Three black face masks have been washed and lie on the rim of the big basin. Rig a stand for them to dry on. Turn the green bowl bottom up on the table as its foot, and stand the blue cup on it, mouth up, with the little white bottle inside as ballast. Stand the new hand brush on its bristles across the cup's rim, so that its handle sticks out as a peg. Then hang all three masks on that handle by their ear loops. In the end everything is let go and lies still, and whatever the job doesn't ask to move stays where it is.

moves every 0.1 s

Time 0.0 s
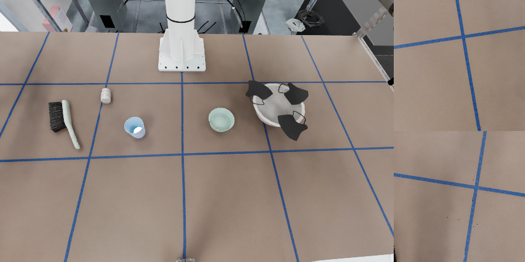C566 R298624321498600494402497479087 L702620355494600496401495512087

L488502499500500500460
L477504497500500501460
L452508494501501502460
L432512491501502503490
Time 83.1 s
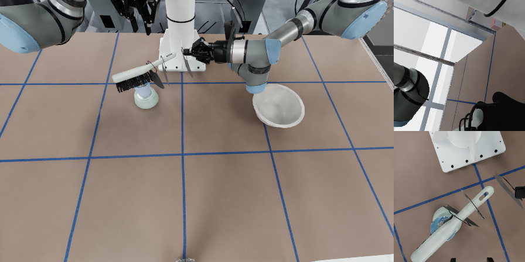C566 R463586371500600500596500472039 L492614386407526525531592522005

L451507495
L460511488
L467513486
L477514487
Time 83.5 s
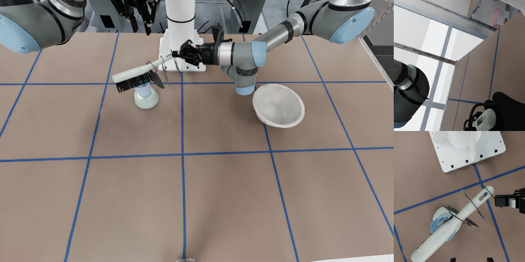C566 R463586371500600500596500472039 L482616384406525524531592522005

L484515490
L490511493
L495508496
L497504498
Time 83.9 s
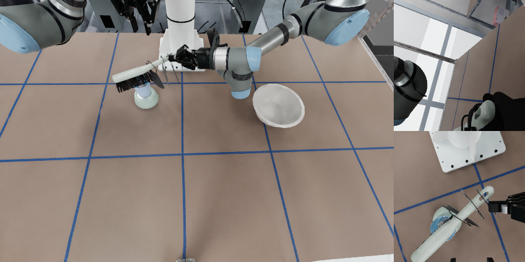C566 R463586371500600500596500472039 L479619382406525524531592522005

L499502500
hold
hold
hold
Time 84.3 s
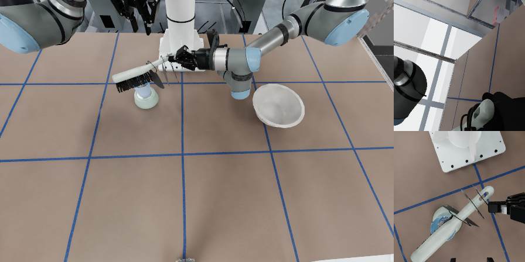C566 R463586371500600500596500472039 L479619382406525524531592522005

L499500501500500500514
L499500501500500500509
L500500501500500500509
L500500501500500500509
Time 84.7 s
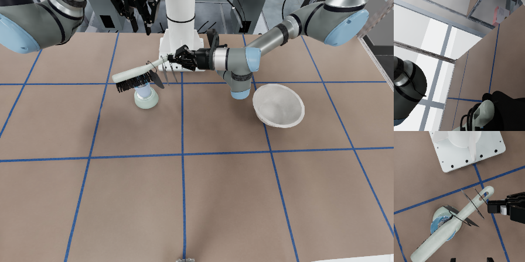C566 R463586371500600500596500472039 L479619382406525525531592522014

L512497497
L523493493
L541487489
L554481484
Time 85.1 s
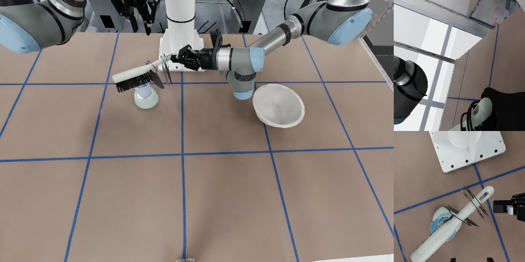C566 R463586371500600500596500472039 L483618381406525524531592522013

L565467482
L572455481
L566452483
L557452486
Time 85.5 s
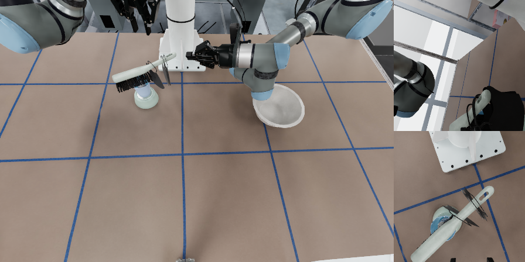C566 R463586371500600500596500472039 L499609377406525524531592522013

L540465490
L525477494
L514487497
L508493498
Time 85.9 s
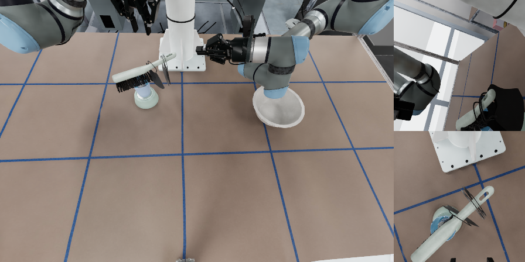C566 R463586371500600500596500472039 L506602375406525524531592522013

L504497499
L503498499
L502499500
hold
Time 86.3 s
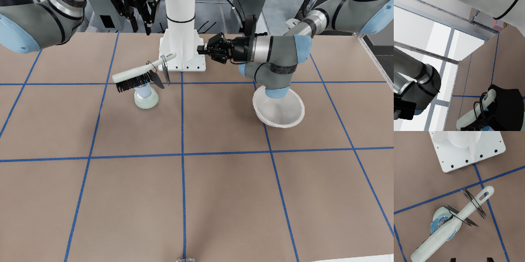C566 R463586371500600500596500472039 L507602375406525525531592522013

hold
hold
hold
hold
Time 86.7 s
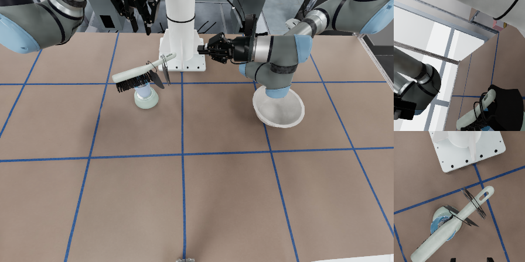C566 R463586371500600500596500472039 L507602375406525525531592522013

hold
hold
hold
hold
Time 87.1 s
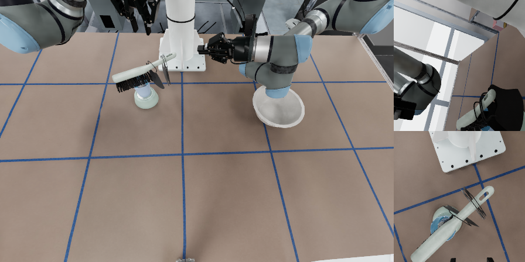C566 R463586371500600500596500472039 L507602375406525525531592522013

hold
hold
hold
hold
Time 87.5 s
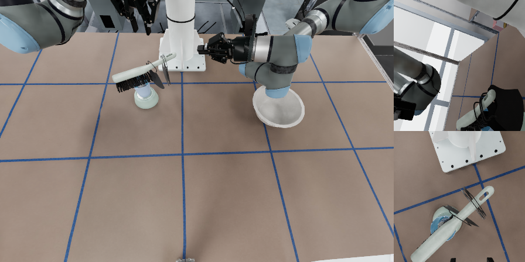C566 R463586371500600500596500472039 L507602375406525525531592522013

done
